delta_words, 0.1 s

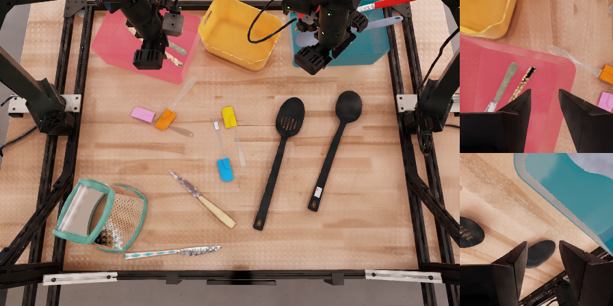R 244 721 433, 20 97 -10, 73 -8 68, 34. L -161 720 464, 19 98 2, -10 4 -99, 29. Camera 831, 0 96 27, 100 0 0

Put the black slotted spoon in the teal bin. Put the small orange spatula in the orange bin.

R left 34 near 64 tipaway 1 cw 16 tipleft 3 open 2 L right 8 near 28 ccw 19 tipright 3 close 1
